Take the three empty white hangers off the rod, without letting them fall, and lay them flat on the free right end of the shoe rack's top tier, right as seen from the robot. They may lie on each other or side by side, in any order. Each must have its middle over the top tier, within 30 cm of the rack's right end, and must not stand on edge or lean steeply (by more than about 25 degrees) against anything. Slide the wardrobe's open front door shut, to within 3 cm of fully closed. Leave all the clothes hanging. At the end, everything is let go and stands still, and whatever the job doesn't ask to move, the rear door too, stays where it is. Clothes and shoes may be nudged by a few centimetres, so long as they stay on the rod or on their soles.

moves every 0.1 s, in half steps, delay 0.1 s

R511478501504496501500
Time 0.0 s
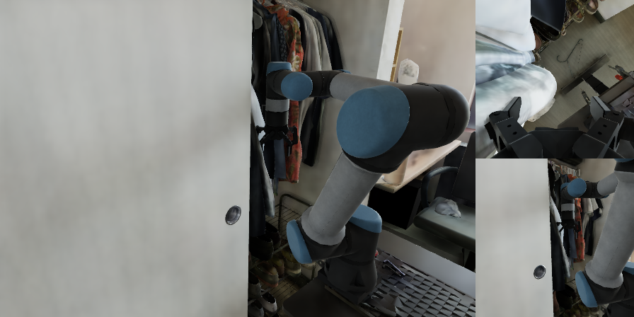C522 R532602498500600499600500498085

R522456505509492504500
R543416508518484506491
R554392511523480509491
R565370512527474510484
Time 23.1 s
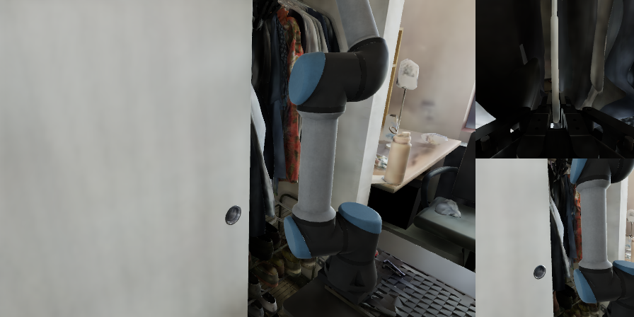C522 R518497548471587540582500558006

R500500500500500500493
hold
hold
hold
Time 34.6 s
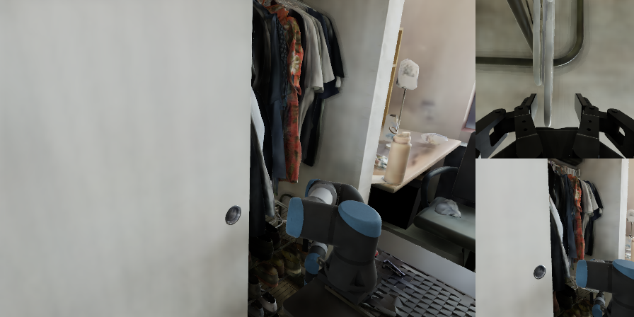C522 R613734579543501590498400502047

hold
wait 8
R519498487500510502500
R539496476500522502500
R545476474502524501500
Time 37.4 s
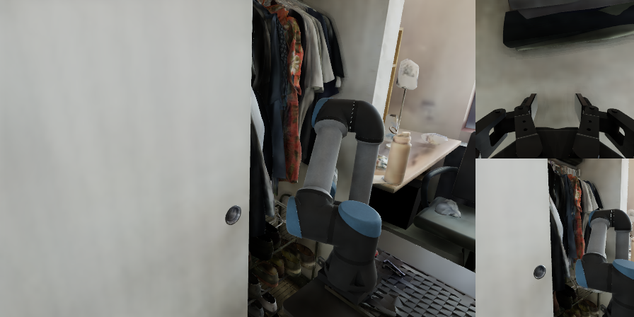C522 R610640585531503595518402497047

R464404449447472511500
R464424449453474510500
R464430449456474507500
R464438447460476506500
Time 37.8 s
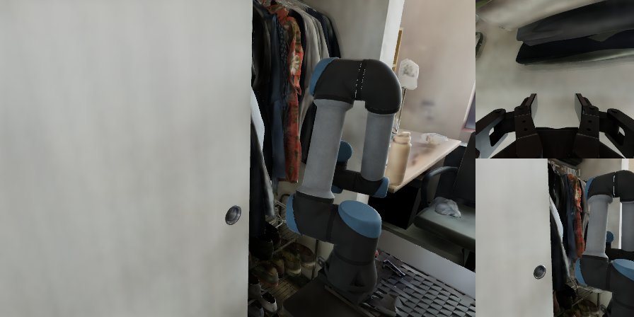C522 R602622575511540591523410537047

R461440444462476506500
R460444440464474505500
R458444439464472505500
R454446433464470503500
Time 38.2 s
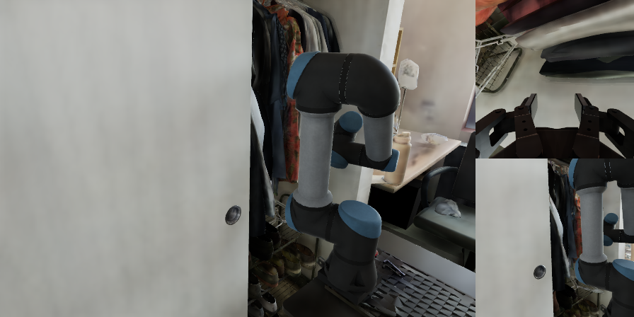C522 R596613566497559580519421559047

R451446428462470504500
R446446417462466504500
R440444412460464504500
R429440398458460507500
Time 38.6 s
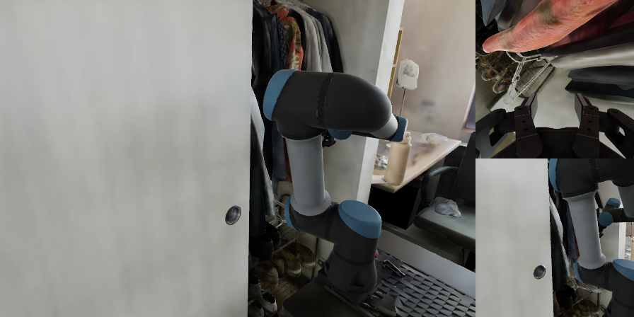C522 R584603549478579557505442582047

R423438392454456507500
R413438384455454511500
R406440382456454515500
R398446382460458521500
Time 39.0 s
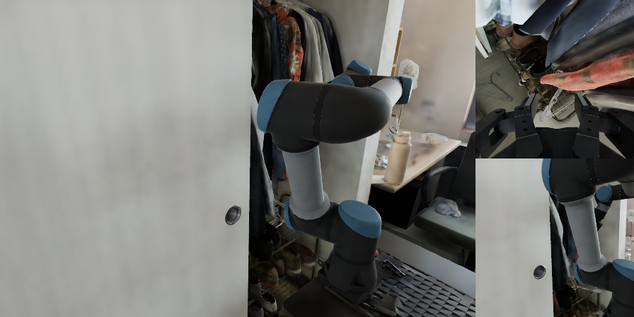C522 R571593531462588527485465593047

R394452383460460523500
R390458386463464526500
R386460385466464529500
R386462387467466531500
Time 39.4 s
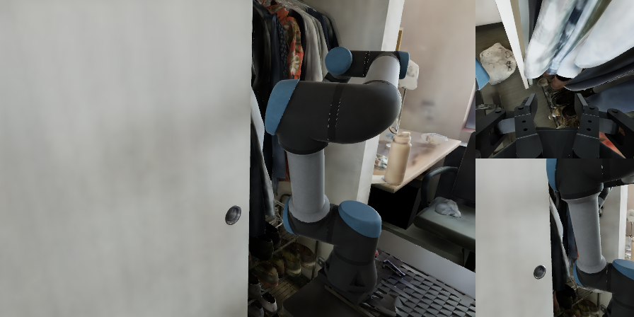C522 R548584506444582490463487592047

R386464387467466531500
R389464390466466529500
R389462390469466531500
R403466405473470525500
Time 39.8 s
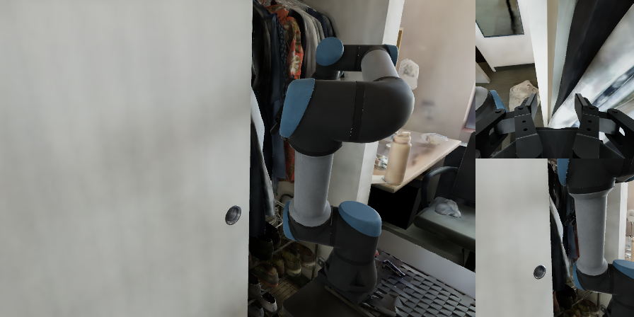C522 R527577485435565460445497584047

R417472418477476522500
R441480445483484515500
R457486459487488514500
R479494483493494506500
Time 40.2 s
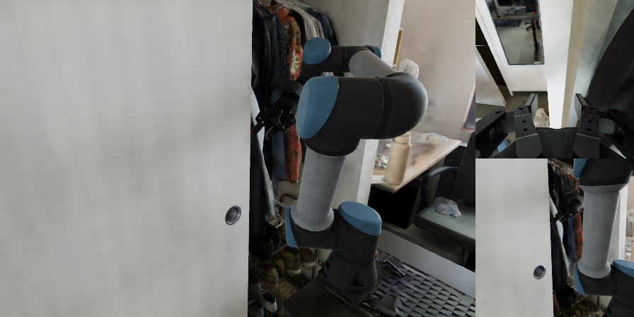C522 R515573473435552445435500576047

R492498494
hold
hold
hold
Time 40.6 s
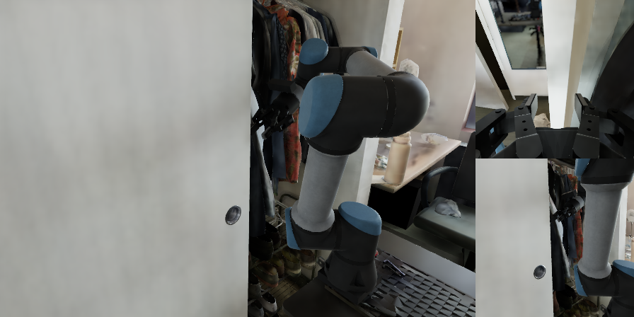C522 R514572471435550443434501575047

R487500489
R473500476
R462500464
R460500463
R464500464
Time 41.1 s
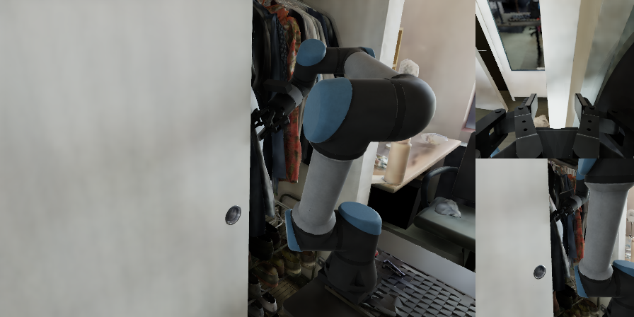C522 R509572467435550443434501575047

R467500467
R482502478
R495502487
R505502495
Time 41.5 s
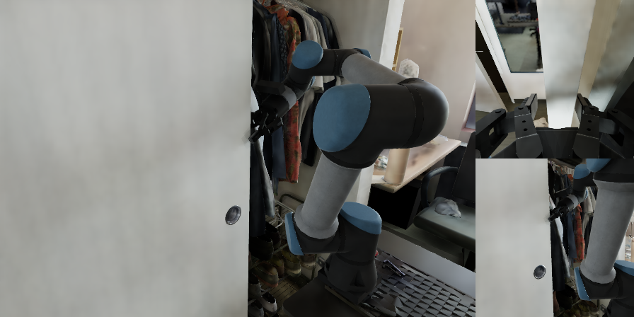C522 R505572462435550443434500575047

R505500495
R503500495
R503502495
R503502495
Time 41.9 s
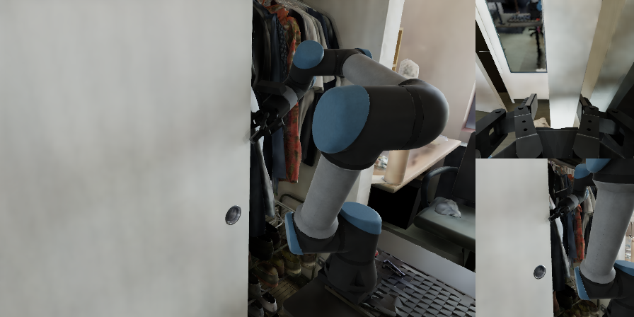C522 R505572462434550443435500576047

R503502495
R503502495
R503502495
R503502495
R503502495
R503502495
R503502495
R503502495
R503502495
R513502503
R523502511
R500500500
R500500500
R488500493
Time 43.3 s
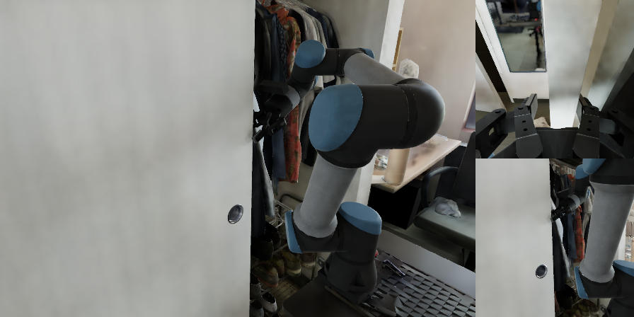C522 R506572463434550443435500576047

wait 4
R501500498
R503500495
R503500495
R505500495
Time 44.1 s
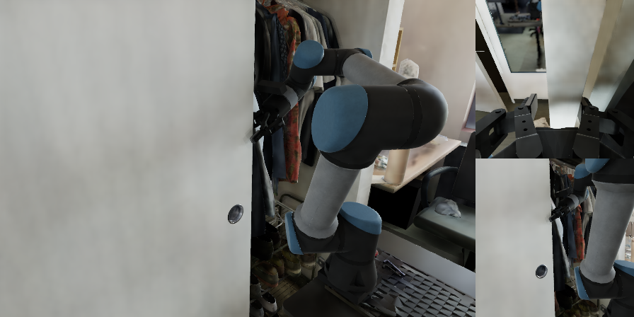C522 R505572462435550443435500576047

R503500495
R503502495
R502502493
R502500493
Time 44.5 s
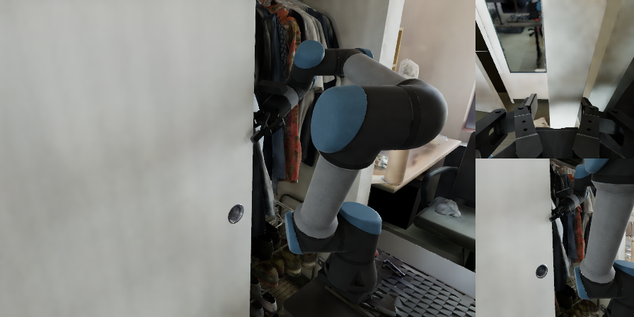C522 R506572462434550444435500576047

R502500493
R502502493
R502500493
R502500493
R503502495
R503502495
R508500500
R513500503
R521502509
R524502512
R532502519
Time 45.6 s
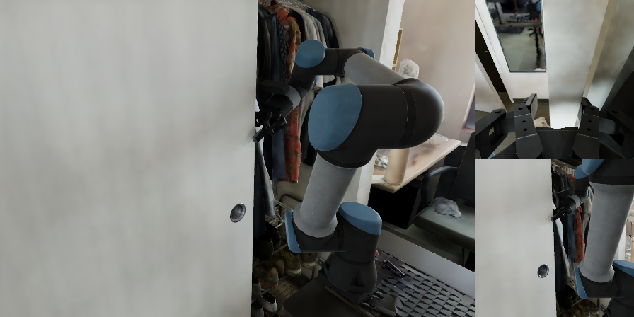C522 R508572465434550444435500576047

R537502524
R545502532
R550502535
R558500541
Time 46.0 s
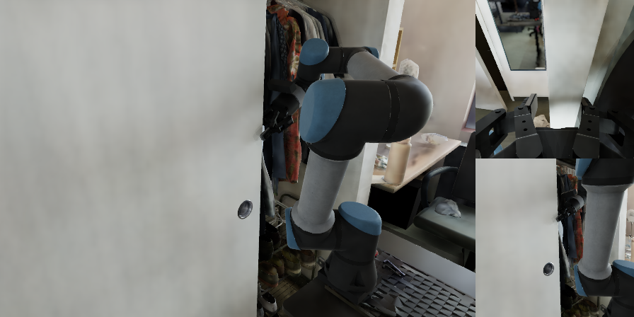C522 R514572470434550444435500576047

R563500546
R571502552
R500500500500500500500
R500500500
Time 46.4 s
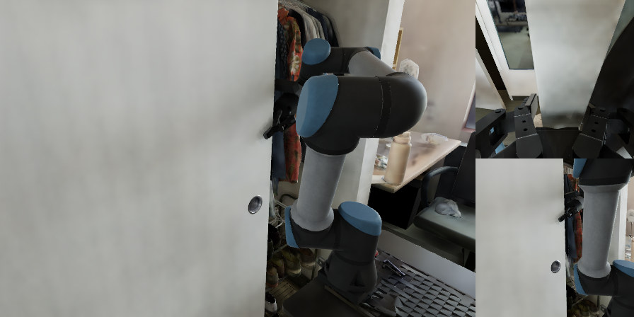C522 R516573473433550444436499576047

hold
R491500496
R489500490
R486500487
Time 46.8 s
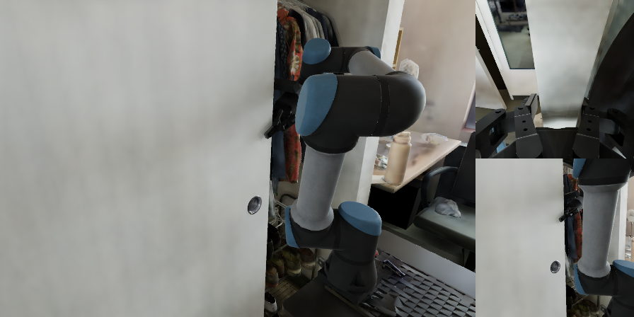C522 R516572473434550444435499576047

R492502494
R500502498
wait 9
R506498500
R511498503
R518500506
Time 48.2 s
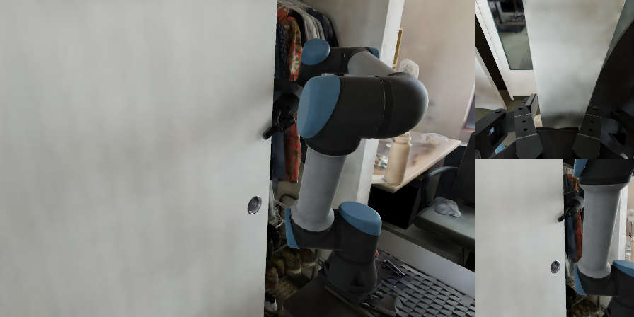C522 R516572472434550444435500576047

R518500508500498500500
R517500508
R514498507
R512500505
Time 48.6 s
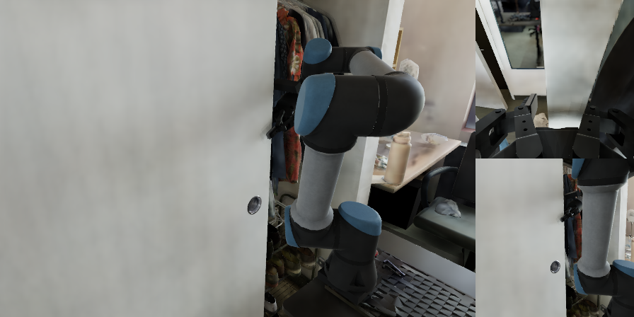C522 R518573473434549444435499576047

R511500503
R500500500
R500500500
R493502498
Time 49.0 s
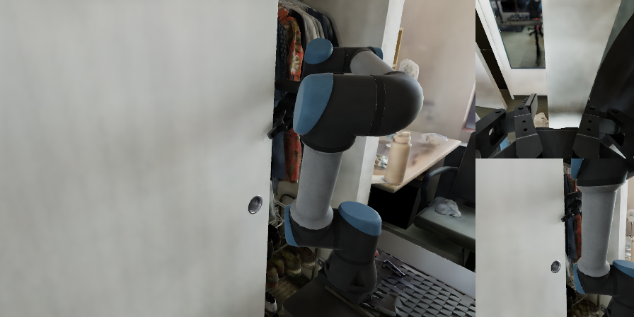C522 R518573474434549444435499576047

hold
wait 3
R503498505
R507496511
R514496515
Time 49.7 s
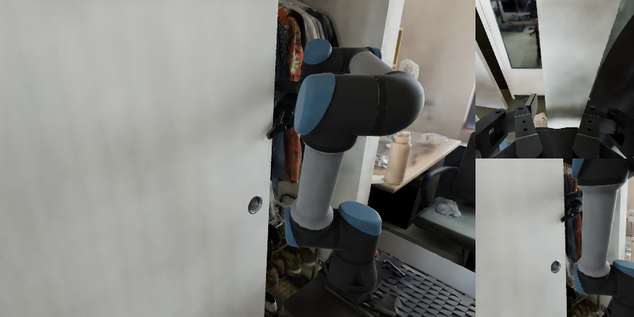C522 R518573474434550443435500576047

R519496518
R519498516
R516498514
R513500509
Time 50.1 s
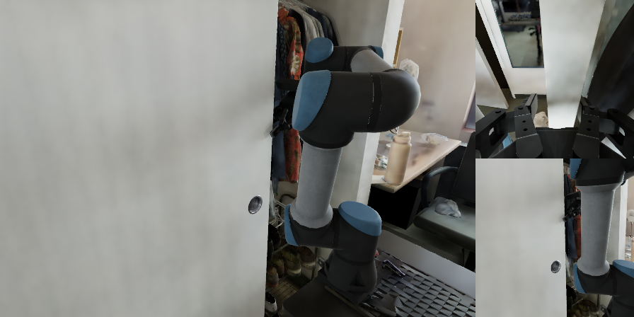C522 R521572476434550443434500576047

R510500506
R504500501
hold
R502500500
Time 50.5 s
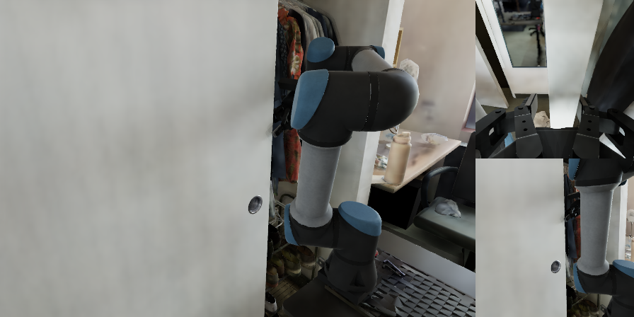C522 R523572477434550443435500576047

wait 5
R504500499
R504500501
R507500502
R509500504
R514500507
R517500510
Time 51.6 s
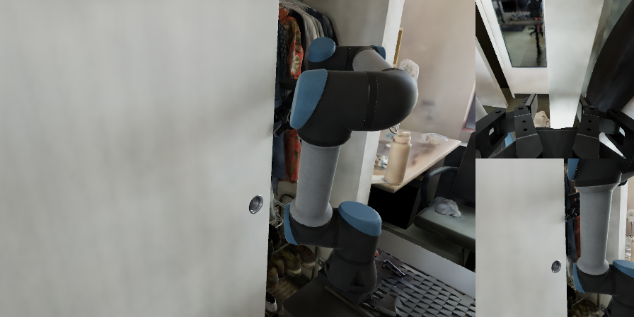C522 R524572478434549444435499576047

R520500513
R522500515
R527500518
R530500521
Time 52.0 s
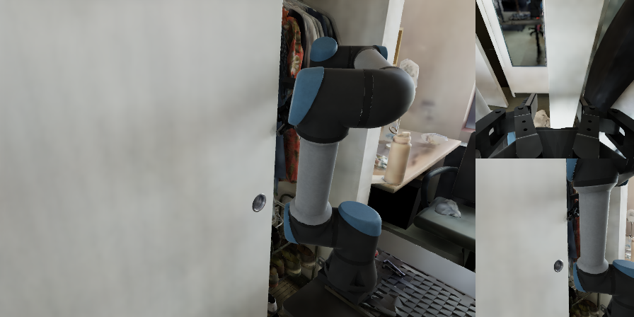C522 R527572481434549444435499576047

R533500525
R536500526
R538500529
R541500531
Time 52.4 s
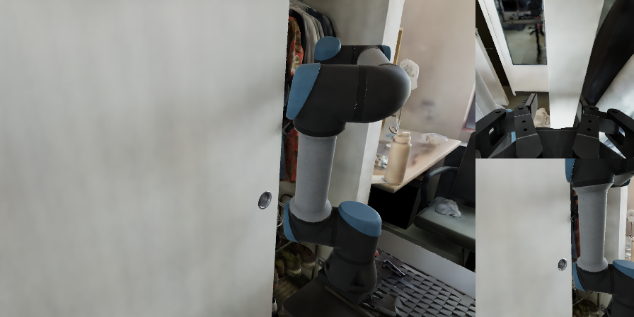C522 R532572485434549444435499576047

R541500531
R541500531
R541500531
R541500531
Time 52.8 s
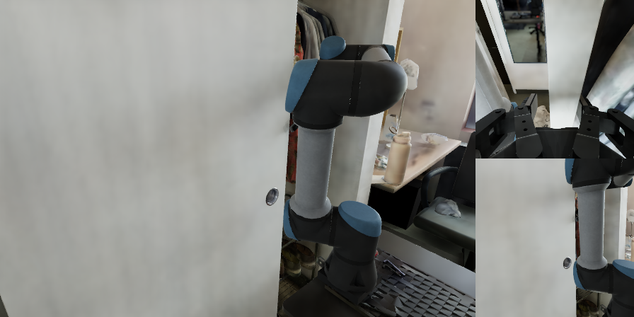C522 R539572491434549444435499576047

R541500531
R541500533
R541500533
R541500533
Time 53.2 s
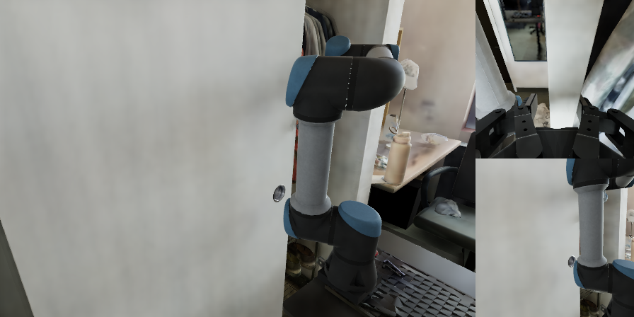C522 R546572497434549443435499576047

R541500531
R541500533
R541500533
R541500533
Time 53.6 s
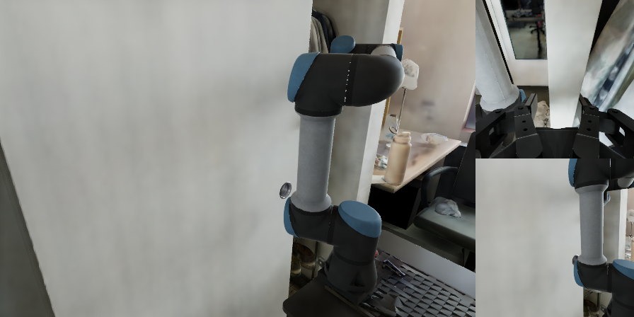C522 R553572503434549443435499576047

R541500533
R541500533
R541500531
R538500527
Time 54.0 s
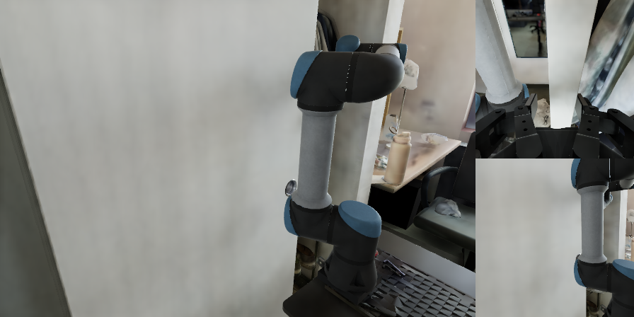C522 R559572508434549443435499576047

R533500525
R530500521
R523500519
R519502516
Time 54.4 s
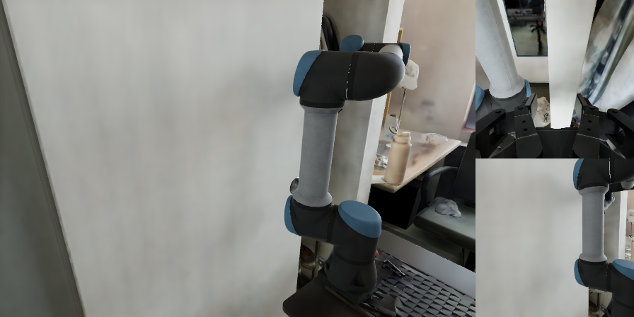C522 R565572513434550444435499576047

R512502514
R509500512
R504500509
R503500505
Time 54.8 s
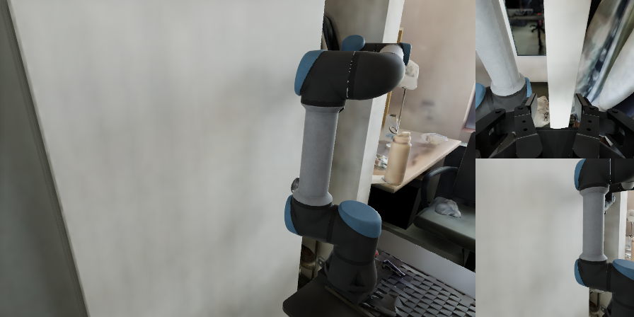C522 R566572515434550443435500576047

hold
hold
R518502506
R535502510501500498500
R553504482505504495489
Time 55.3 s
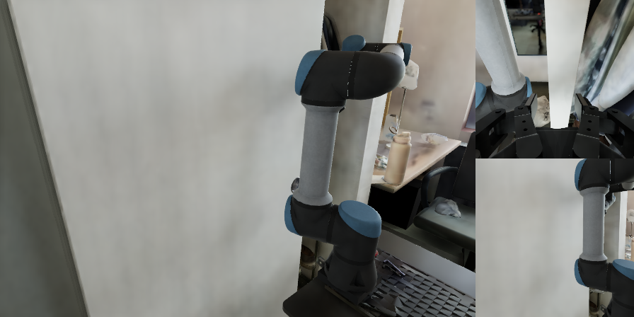C522 R569573516434550443435500576047

R558508454508506490489
R563514422511508487477
R564516411514508484487
R526520409516508483481
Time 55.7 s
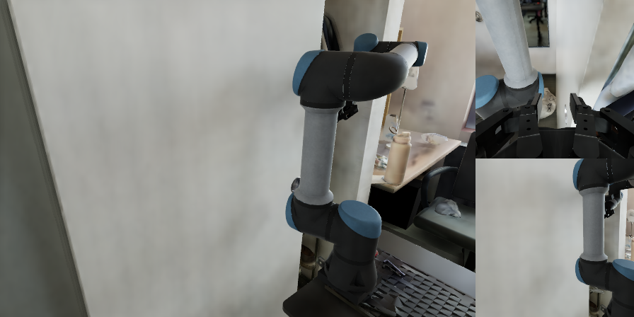C522 R580575504436558449438500578024

R488524414518508483492
R432534412520508482488
R406538406522510480495
R382542402524510480490
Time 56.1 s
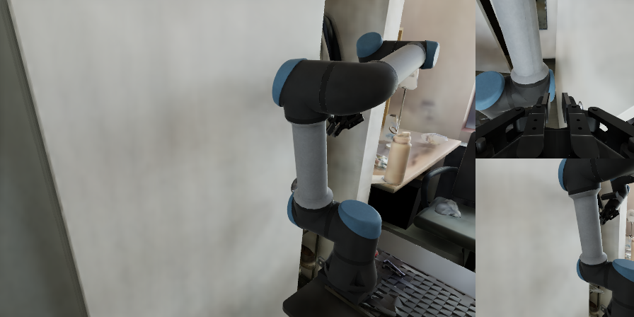C522 R575579490440569459441497581014

R381542405526510479495
R378544403526510481491
R381544405526510481500
R381542405527510485494
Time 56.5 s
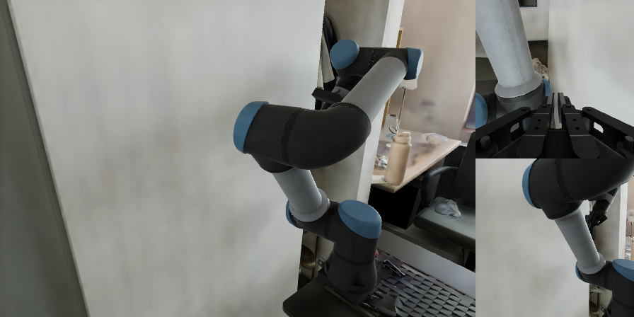C522 R550588470449583477446491584003

R381542406528510489500
R394536418525510494500
R409532428521510495500
R430524444516508498500
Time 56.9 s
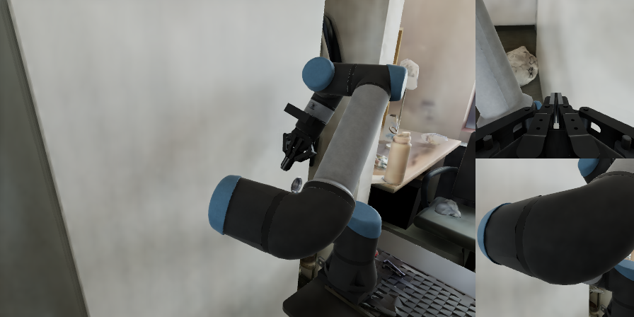C522 R532594456453588492450481585001

R441520453514504498500
R449516461512504499499
R446516460512504499499
R441518455513504501499
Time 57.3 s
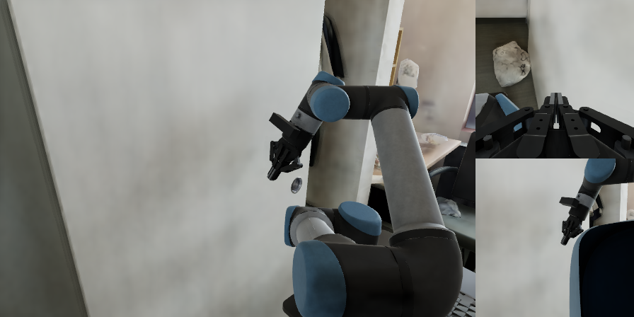C522 R522597448455589502453475585001

R441518453513504501499
R437522448513506501499
R432524445514508498499
R417532432520508497499
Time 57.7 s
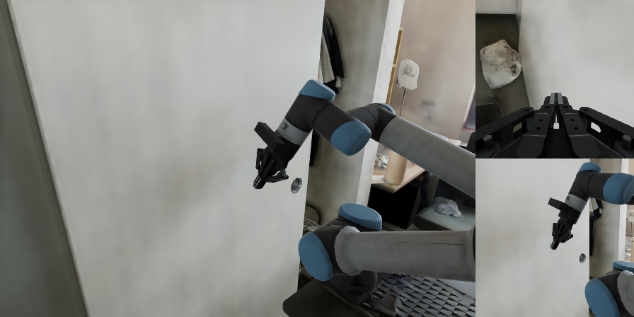C522 R510601438454588513457466583001

R404534423524508498499
R390540410527510499499
R383540406526512497499
R376540404528512497499
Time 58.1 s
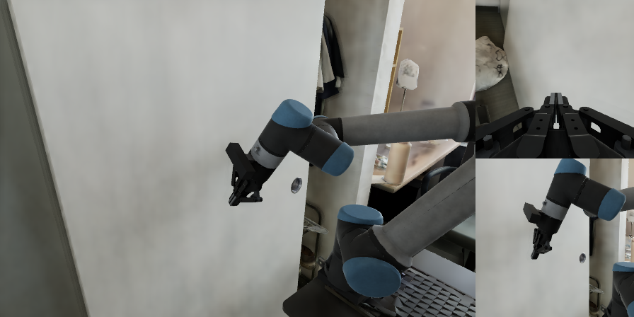C522 R490607423457585530461453579001

R377536406529512499499
R377534406527512501499
R375530406525514502499
R372530405525514502499
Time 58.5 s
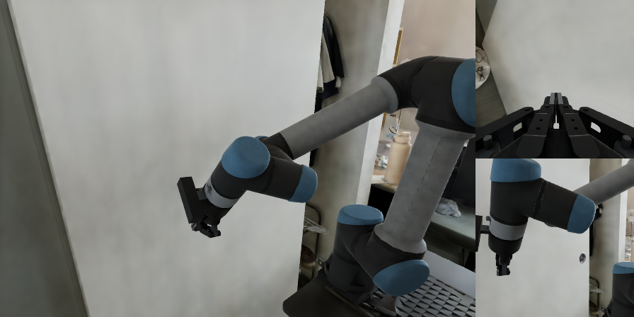C522 R467613406460579548467440573001

R372530405525514502499
R375530406525514502499
R375528406525514502499
R375528406527514501499
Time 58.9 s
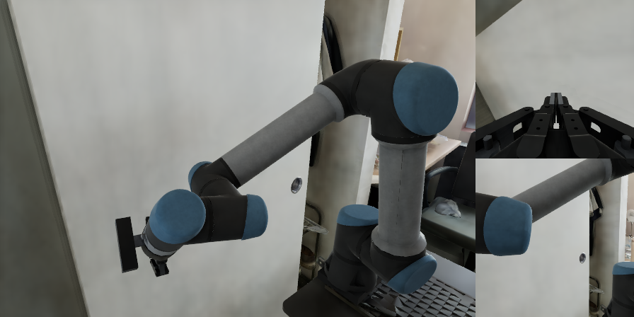C522 R447618391464570561474429566001

R377530406525514502499
R383528412523514500499
R389528419521514501499
R399520451519516501499
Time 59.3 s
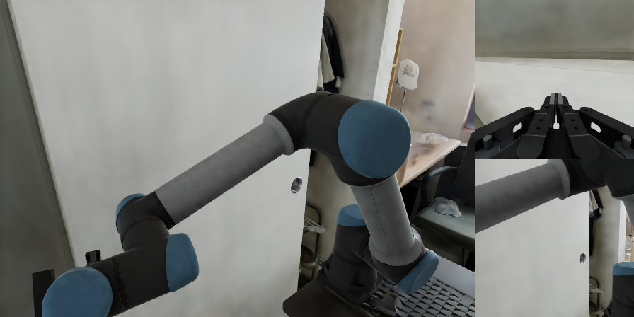C522 R424623374470559575480419556001

R405514477517518504499
R428506502513516503499
R444504508509512502499
R473504509504506501499
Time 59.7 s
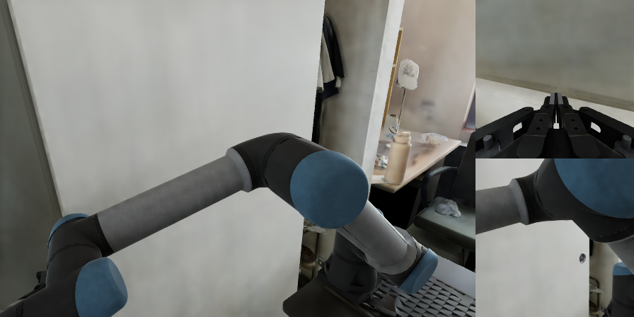C522 R407624370478550584487414549001

R487504505
R500504502
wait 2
R502502516
R504502530
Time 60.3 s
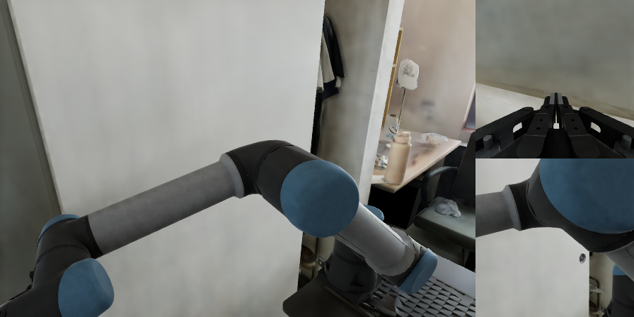C522 R406625371478550584488413548001

R507500544
R507496546
R512492540
R516490529
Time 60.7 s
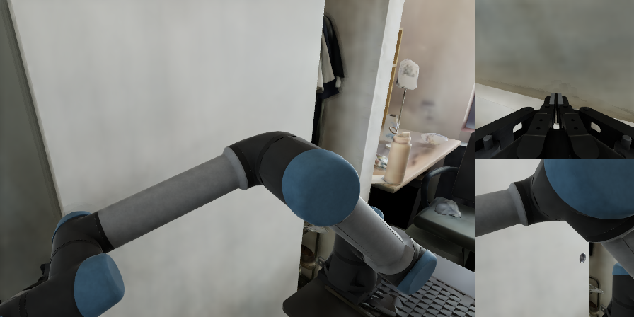C522 R407626379479549584487413548001

R518490520
R515492517
R514492515
R517492516
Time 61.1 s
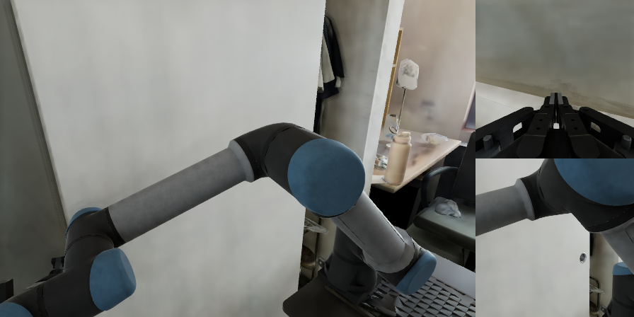C522 R410626382478549584487413548001

R522492523
R530492528
R540492537
R549492545
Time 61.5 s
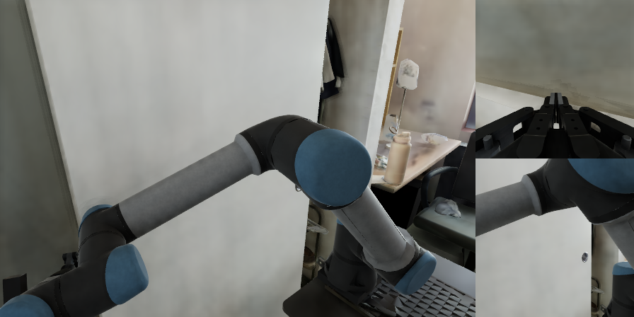C522 R415626386478549584488413548001

R564492558
R572492564
R577492569
R577492569
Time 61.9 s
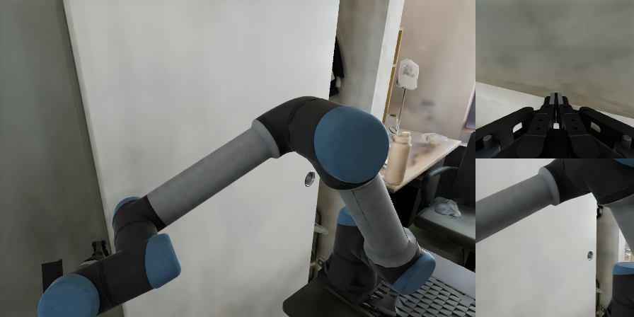C522 R427626396478549584488413548001

R578492571
R580492570
R580492570
R580492570
